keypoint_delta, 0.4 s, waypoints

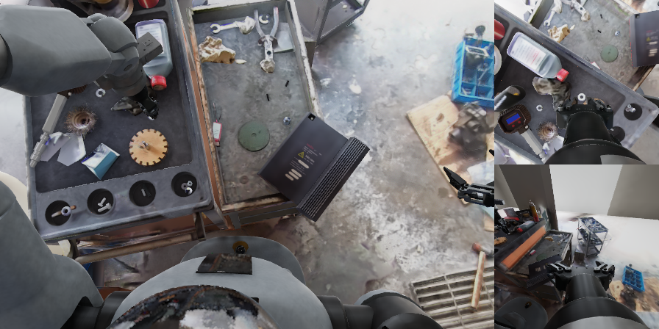R 447 688 191, -27 57 77, 94 -2 35, 102. L -243 831 351, 0 100 1, 69 1 -72, 25. Camera 868, 0 97 25, 100 0 0

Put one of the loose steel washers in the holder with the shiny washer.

L403478392493499507508500492
